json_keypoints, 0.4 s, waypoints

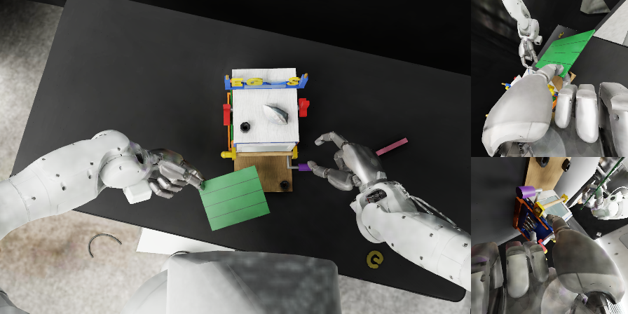R 430 -105 108, 8 72 -69, -99 14 3, 41, tips -49 -71 199, -47 -121 200, -24 -78 96, -5 -82 91, 16 -87 80. L 295 133 124, -32 -93 -16, 12 13 -98, 1, tips -39 89 190, -40 97 190, -25 77 99, -5 79 94, 14 83 85. Camera 245 48 1012, 15 4 -99, 24 -97 0
{"right": {"points": [420.2, -190.7, 191.4, 459.7, -108.9, 107.4, 399.7, -100.3, 109.4], "thumb": [-49.2, -70.7, 198.8], "index": [-46.7, -121.0, 199.8], "middle": [-24.2, -77.7, 96.4], "ring": [-4.6, -81.8, 91.2], "little": [16.1, -87.3, 80.4]}, "left": {"points": [332.9, 244.7, 142.8, 296.0, 133.9, 113.0, 293.4, 131.2, 134.2], "thumb": [-38.5, 89.0, 189.8], "index": [-39.7, 97.3, 189.5], "middle": [-25.4, 76.8, 99.3], "ring": [-5.3, 79.3, 94.0], "little": [13.6, 82.9, 84.6]}}

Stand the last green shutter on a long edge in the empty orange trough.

{"right": {"points": [420.2, -190.8, 191.5, 460.5, -109.1, 107.4, 398.8, -100.3, 109.5], "thumb": [-49.2, -70.9, 198.8], "index": [-46.4, -120.2, 199.6], "ring": [-4.6, -81.7, 91.3]}, "left": {"points": [339.0, 241.8, 147.3, 300.3, 132.1, 116.0, 297.7, 129.2, 135.6], "index": [-39.7, 97.2, 189.5]}}
